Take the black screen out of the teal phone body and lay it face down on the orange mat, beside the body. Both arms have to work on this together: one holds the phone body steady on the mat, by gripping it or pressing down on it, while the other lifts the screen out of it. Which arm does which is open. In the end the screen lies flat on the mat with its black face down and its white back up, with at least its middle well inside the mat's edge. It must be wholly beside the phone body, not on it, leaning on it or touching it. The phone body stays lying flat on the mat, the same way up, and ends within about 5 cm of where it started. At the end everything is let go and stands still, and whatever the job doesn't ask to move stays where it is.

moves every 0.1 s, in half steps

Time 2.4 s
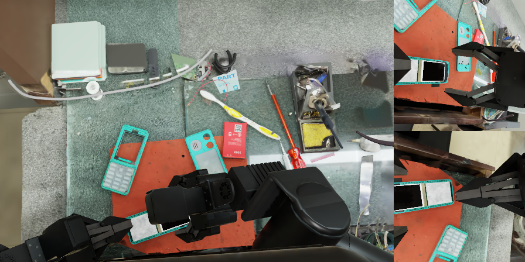C577 R492713265449586489477498597065e589655225 L474712260571564530539501408000e412637170

R464514477497476494500 L517516489498516502500
R478510487499486496500 L511510494500510500500
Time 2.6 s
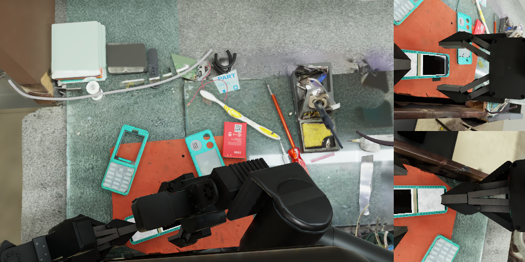C577 R489715263452586485470500595065e586655228 L475714259572564526534500406000e411638172

R487504494500494498500 L506506497
R495502497
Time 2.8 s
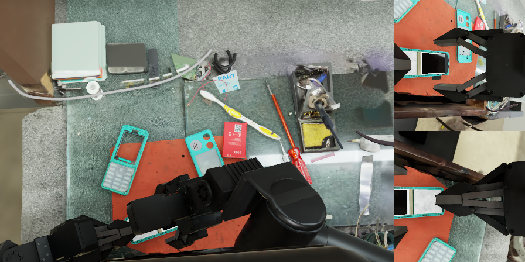C577 R488715262453587484468500595065e585655229 L476714258572564525533500406000e411638172

hold
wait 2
R502508502500498500495 L507508503500500500507
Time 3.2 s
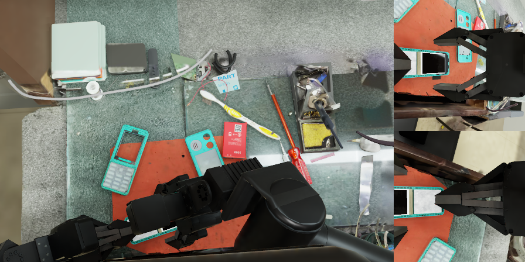C577 R488715262453587484468500595064e585655229 L476715258572564525533500406000e411639172

R505516505500498500495 L511514508
R505516507500500500494 L511512508
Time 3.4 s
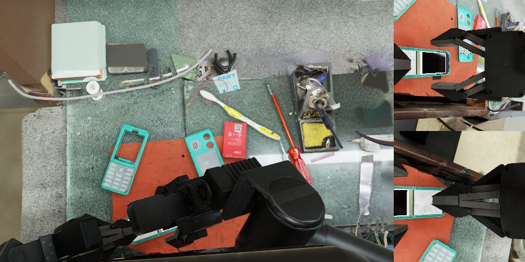C577 R488717262453587483467500594061e585655229 L477716259572564525532500405000e412640173

R505514505500502500494 L507512507
R503512504500500500494 L505514505
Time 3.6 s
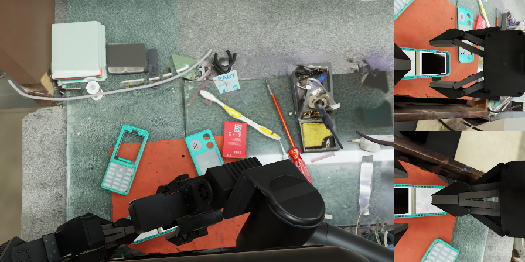C577 R489718263453587484467500594057e585655229 L477717259572564525532500405000e412641174

R502514502500500500494 L505514503
R503512504500500500494 L503512504
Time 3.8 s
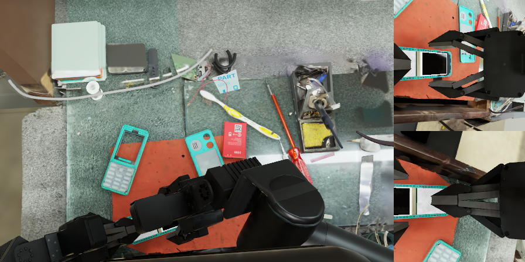C577 R489720263453587483467500594054e585655229 L478719259572564525532500405000e413641175

R502510502500500500494 L502512502
R500508502500502500494 L500510502
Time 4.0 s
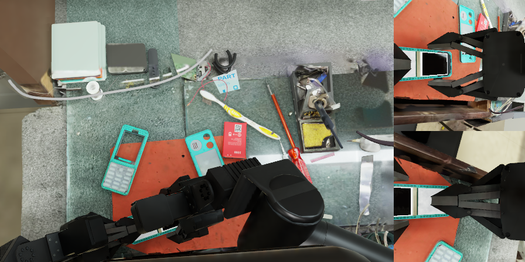C577 R489721263453587484467500594050e585655229 L478719260573564525532501405000e413642175

R500504502500502500494 L500508502
R498502502500500502494 L498508500
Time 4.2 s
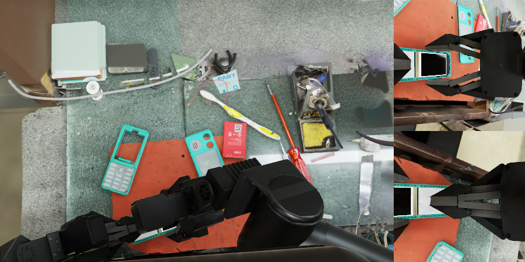C577 R489721263453587484467500594046e585655229 L478719260573563525532501405000e413642175

R500500502500500502494 L498508498
R502500502500500500494 L495508497
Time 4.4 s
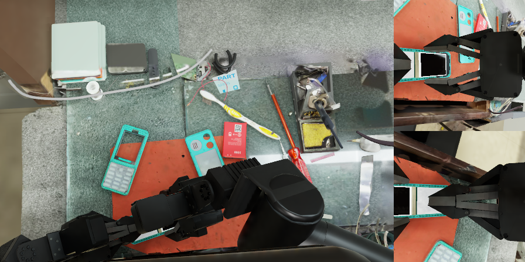C577 R489721263452586483467500594043e585656229 L478719260573563525532501405000e413642175

R502500502500502500494 L495508497
R500500502500502500494 L496508499
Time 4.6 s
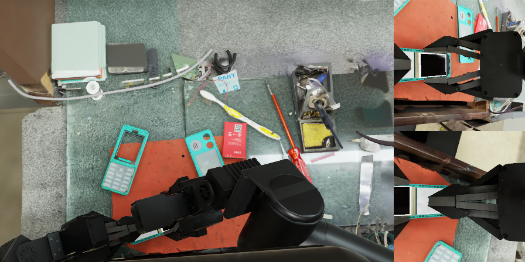C577 R489721263452586484467500594040e585656229 L478719260573563525532501405000e413642175

R500502502500500500494 L496506499
R502502502500500500494 L495508497
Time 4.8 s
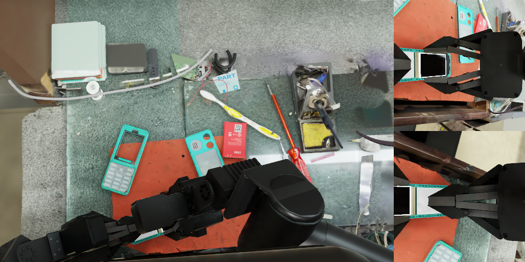C577 R489721263452586484467500594039e585656229 L478719260573563525532501405000e413642175

R502502502500500498495 L495508497
R502502502500500498507 L496506499
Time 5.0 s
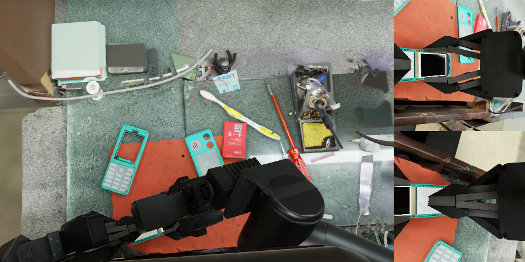C577 R489721263452586483467500594039e585656229 L478719260573563525532501405000e413642175

R500502500 L496506499
L496508499
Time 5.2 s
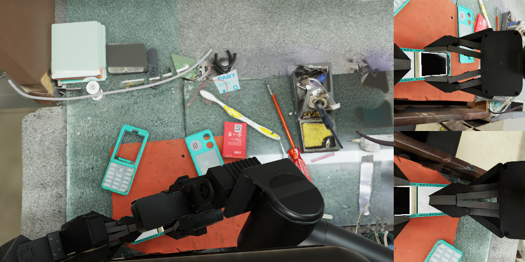C577 R489721263453587484467500594039e585656229 L478719260573563525532501405000e413642175

L496508499
L495508497
L495508497
L495506497
L496506499
L496506499
L496506499
L496508499
L496508499
L495508497
L495508497
R502494498498500500500 L495506497
R502488498 L496506499
R500474500491502507500 L496506499
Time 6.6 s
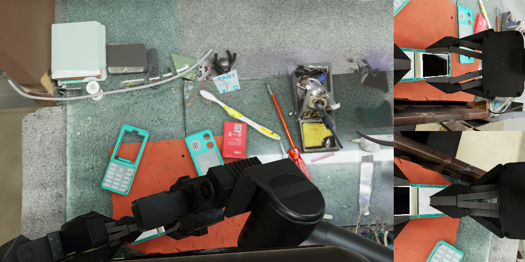C577 R489719263452586482467502595039e585655229 L478719260573563525532501405000e413642175

R496460503484502515500 L496508499
R501448508477504520500 L496508499
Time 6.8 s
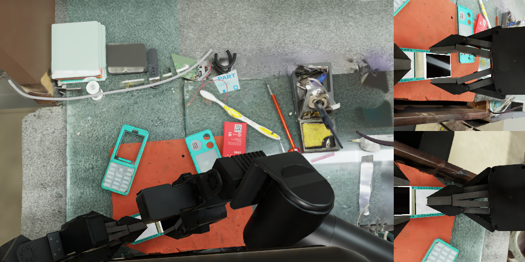C577 R489715263447581476468507595039e586655229 L478719260573563525532501405000e413642175

R502438510471504523500 L495508497
R504436516469506523500 L495508497
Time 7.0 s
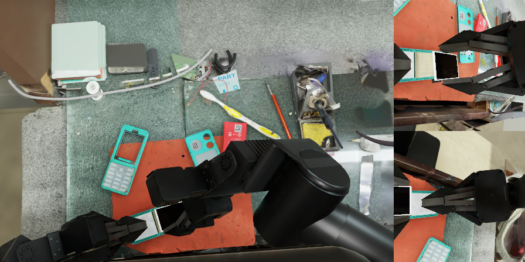C577 R489711263442576470468513594039e587655229 L478719260573563525532501405000e413642175

R503436518469506523500 L495506497
R505438519469506523500 L491492497504498499500
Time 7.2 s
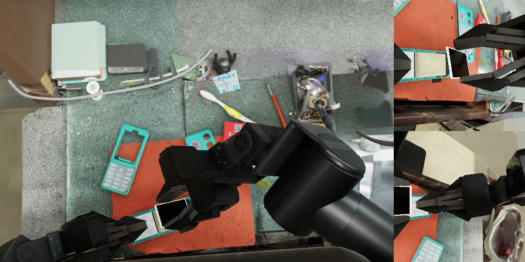C577 R490703265434565461469524592039e588655230 L478719260573563526532501405000e413642175

R505438519469504523500 L487478496510500498500
R503438520469504523500 L487450496519502495500
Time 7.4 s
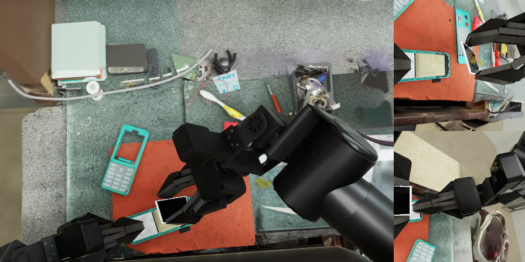C577 R491697266429554455468532589039e587655230 L477716260574561529532506405000e412640173

R503438522469506525500 L490430498525500494500
R504436524469506525500 L495416497525500494540
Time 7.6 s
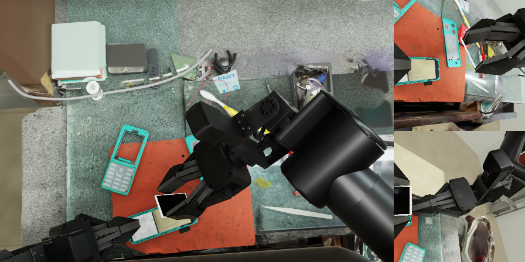C577 R491693267425545452467537587039e587655230 L476710261575557533532512406000e410637171

R506438523469506523500 L499410496525502492540
R504438524469506523500 L504404501525502492540
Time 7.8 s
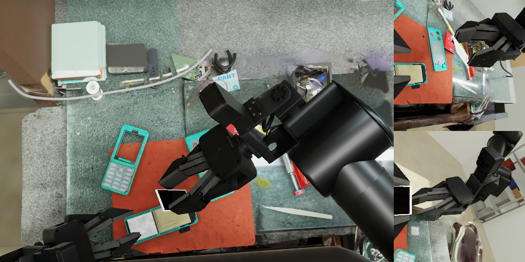C577 R492687269421533448465545582039e585655231 L477701261577552538532520407029e409634168

R506438523469506525500 L507406503525502492537
R506438523469506525500 L513404506527502492525
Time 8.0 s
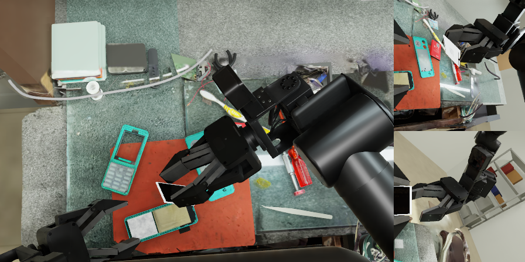C577 R493679272417517447462552576039e584655232 L478689261579544543532530410058e407630165

R506438523469504523500e503494522 L515406508527502492513
R506438523469504523500e508492525 L518406511527502492500
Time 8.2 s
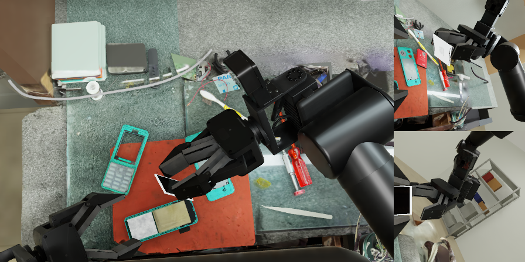C577 R493672274415503447458557570039e583655233 L480679262581538546532537413065e407628164

R512444524471504521500 L521406515527502494500
R510442523469504523500 L523408517527500494500
